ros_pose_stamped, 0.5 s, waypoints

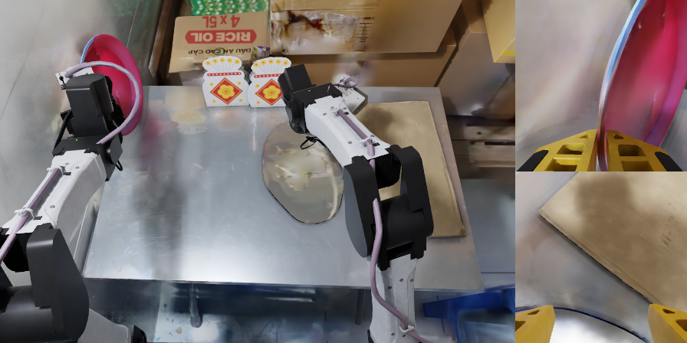R 472 -178 74, 35 -50 -79, -75 -66 9, 62. L 467 345 187, 72 50 -48, 50 -85 -14, 5. Camera -12 -27 825, 46 4 -89, 1 -100 -4
right_pose: {position: {x: 0.4720, y: -0.1781, z: 0.0739}, orientation: {x: 0.867, y: -0.377, z: 0.276, w: 0.170}}
right_gripper: {position: 0.0617}
left_pose: {position: {x: 0.4669, y: 0.3453, z: 0.1870}, orientation: {x: -0.839, y: -0.191, z: -0.471, w: 0.192}}
left_gripper: {position: 0.0045}

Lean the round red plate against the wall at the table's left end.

right_pose: {position: {x: 0.4968, y: -0.1686, z: 0.0507}, orientation: {x: 0.821, y: -0.436, z: 0.319, w: 0.184}}
right_gripper: {position: 0.0613}
left_pose: {position: {x: 0.4640, y: 0.3543, z: 0.1653}, orientation: {x: -0.842, y: -0.203, z: -0.455, w: 0.207}}
left_gripper: {position: 0.0000}
